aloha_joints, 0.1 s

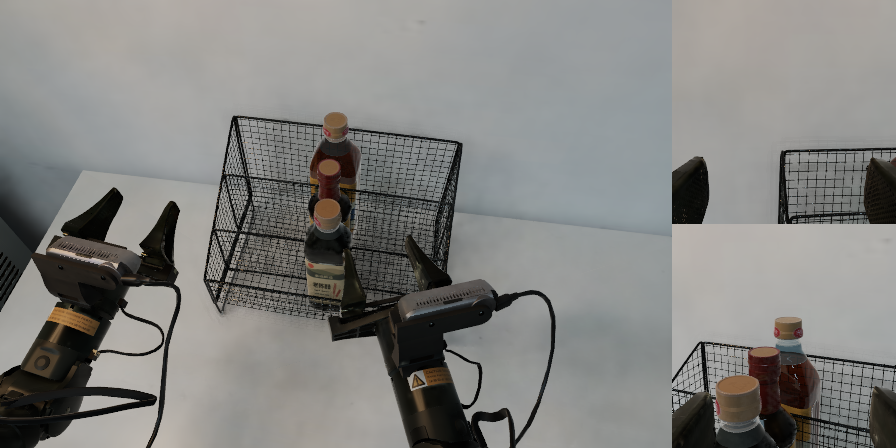R joints 57 81 -42 48 -53 -40, 327 -30 312, 93 37 6, 37 -93 1, 65. L joints -7 62 -26 3 -40 -6, 347 247 321, 98 -13 12, -14 -99 0, 65. Camera 23 -25 781, 58 8 -81, 14 -99 0
[-0.124, 1.081, -0.451, 0.049, -0.703, -0.103, 0.65, 1.001, 1.420, -0.732, 0.836, -0.923, -0.693, 0.65]

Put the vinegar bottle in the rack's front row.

[-0.124, 1.081, -0.451, 0.049, -0.703, -0.103, 0.66, 1.002, 1.421, -0.734, 0.848, -0.908, -0.708, 0.66]
